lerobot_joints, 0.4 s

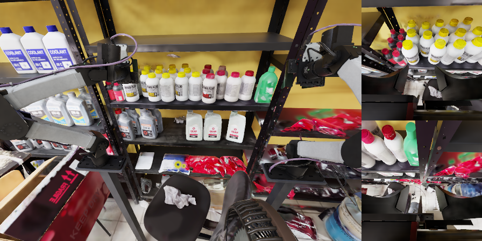R joints -6 44 62 -50 -5 -4, 230 -412 165, 85 0 -52, 1 -100 1, 76. L joints -38 49 51 -21 -38 -10, 280 309 175, 97 3 -25, 2 -100 -2, 78. Camera -416 -8 443, 80 9 -59, 9 -100 -3
{"right_j1.pos": -6.4, "right_j2.pos": 43.6, "right_j3.pos": 62.3, "right_j4.pos": -50.5, "right_j5.pos": -5.5, "right_j6.pos": -4.0, "right_grip.pos": 88, "left_j1.pos": -38.2, "left_j2.pos": 48.7, "left_j3.pos": 51.4, "left_j4.pos": -20.9, "left_j5.pos": -38.4, "left_j6.pos": -10.0, "left_grip.pos": 89}

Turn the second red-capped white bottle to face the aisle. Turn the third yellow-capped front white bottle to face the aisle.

{"right_j1.pos": 27.7, "right_j2.pos": 38.1, "right_j3.pos": 50.2, "right_j4.pos": -28.1, "right_j5.pos": 30.9, "right_j6.pos": 10.6, "right_grip.pos": 87, "left_j1.pos": -50.6, "left_j2.pos": 56.8, "left_j3.pos": 46.0, "left_j4.pos": 2.7, "left_j5.pos": -56.9, "left_j6.pos": -8.3, "left_grip.pos": 88}
